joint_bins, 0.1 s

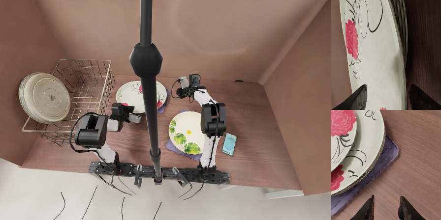R joints 10 118 89 -21 -24 -15, 514 -87 129, 51 49 -70, 58 -80 -14, 21. L joints 1 93 25 33 17 100, 381 214 65, 80 -26 -54, -52 14 -84, 43. Camera -180 -30 964, 54 2 -84, 8 -100 2

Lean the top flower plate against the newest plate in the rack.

128 128 128 128 128 128 53 128 126 127 127 128 128 99
